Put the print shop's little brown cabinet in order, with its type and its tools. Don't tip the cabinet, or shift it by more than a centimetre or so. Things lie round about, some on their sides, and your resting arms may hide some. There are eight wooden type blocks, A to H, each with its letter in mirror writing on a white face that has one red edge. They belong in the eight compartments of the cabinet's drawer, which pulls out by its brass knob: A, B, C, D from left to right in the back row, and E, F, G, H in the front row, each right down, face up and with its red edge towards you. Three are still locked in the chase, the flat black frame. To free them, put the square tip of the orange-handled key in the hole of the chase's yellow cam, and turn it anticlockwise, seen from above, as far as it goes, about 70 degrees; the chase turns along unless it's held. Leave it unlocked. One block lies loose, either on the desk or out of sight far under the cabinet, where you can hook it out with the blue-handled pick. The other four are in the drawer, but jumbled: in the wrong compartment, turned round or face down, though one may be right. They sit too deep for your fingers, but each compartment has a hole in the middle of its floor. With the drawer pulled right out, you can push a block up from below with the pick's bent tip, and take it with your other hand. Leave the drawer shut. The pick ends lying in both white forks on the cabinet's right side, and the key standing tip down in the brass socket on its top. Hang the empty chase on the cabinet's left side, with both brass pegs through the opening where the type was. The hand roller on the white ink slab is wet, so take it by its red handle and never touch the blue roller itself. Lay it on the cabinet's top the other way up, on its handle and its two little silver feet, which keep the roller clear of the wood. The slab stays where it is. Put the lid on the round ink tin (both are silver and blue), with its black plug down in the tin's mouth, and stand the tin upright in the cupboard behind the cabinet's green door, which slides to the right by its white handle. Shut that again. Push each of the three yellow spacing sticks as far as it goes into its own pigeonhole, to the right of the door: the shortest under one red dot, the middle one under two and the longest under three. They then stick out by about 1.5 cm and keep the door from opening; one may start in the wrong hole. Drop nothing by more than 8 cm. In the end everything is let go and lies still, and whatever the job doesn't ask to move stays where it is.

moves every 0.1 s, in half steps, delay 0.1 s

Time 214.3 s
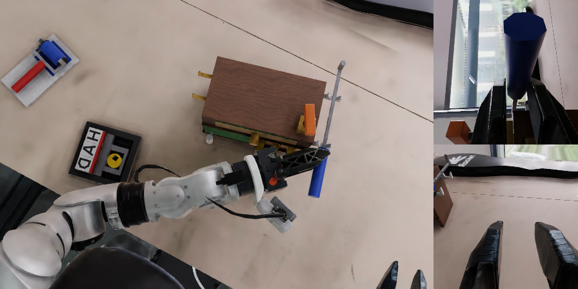C579 R567672242533520592594500466030e524661163 L542679281596500529500600500016e453681259

hold
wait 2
L500504500
L499510498
L499516498501500502490
L499520498
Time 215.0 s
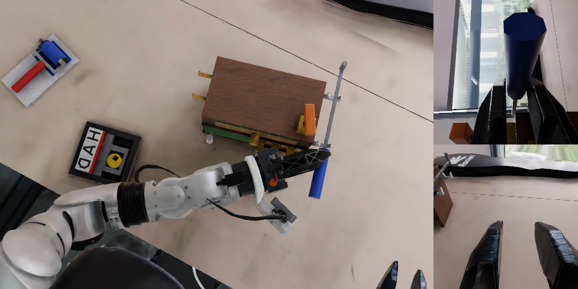C579 R567672242533520592594500466030e524661163 L542679280596499528500600501016e453681259

L500522500
L500520500
L500520500
L499518498
L499514498
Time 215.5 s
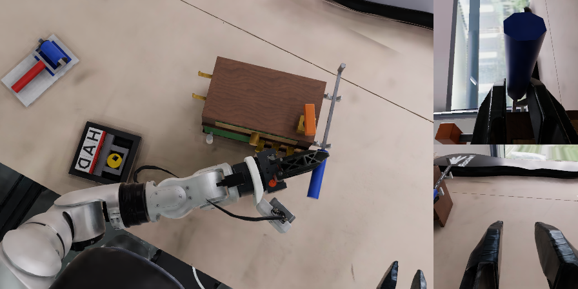C579 R567672242533520592594500466030e524661163 L542682281596500528500600502016e453681258

L501510497
L501506497
L501506497
L499504498
L499504498
L499504498
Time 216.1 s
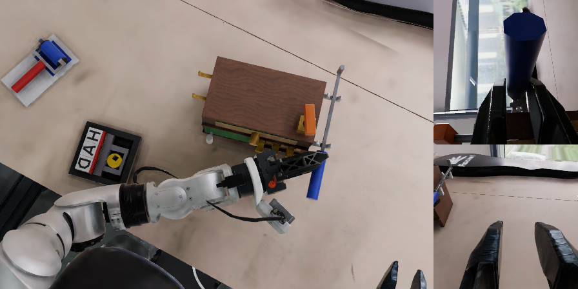C579 R567672242533520592594500466030e524661163 L542683280596500528499600502016e453681258

hold
hold
hold
L500500500500500500521
L500500500500500500521
L500500500501500502517
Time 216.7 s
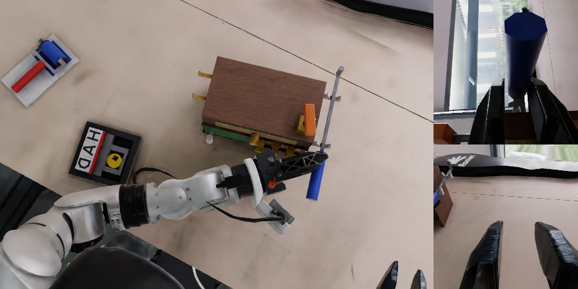C579 R567672242533520592594500466030e524661163 L542683280596500528499600501026e453681258

hold
hold
hold
hold
L495500498
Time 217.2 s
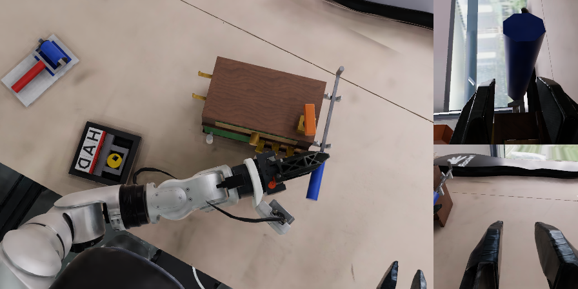C579 R567672242533520592594500466030e524661163 L542683280596501528499600501036e452681258

L486500496
L481500494
L479500495
L474498494
L466500491
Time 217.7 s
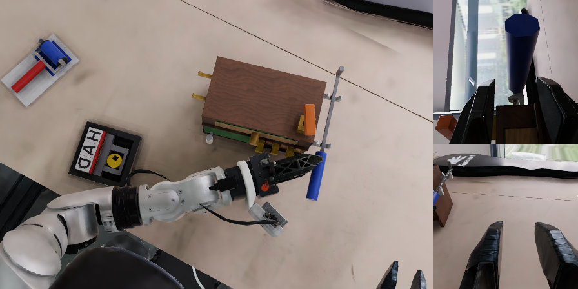C579 R567672242533520592594500466030e524661163 L539683279596501528499600501036e449682257

L449484487
L440466483501500497500
L448460485
L445454487499500494500
L438454486
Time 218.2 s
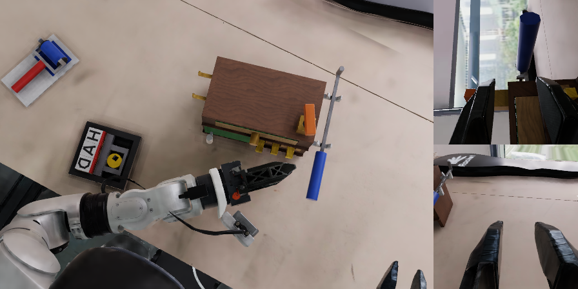C579 R567672242533520592594500466030e524661163 L529679275596500527499600501036e439682255

L473484497
L515510507
L538536516
L525536509
L523528508
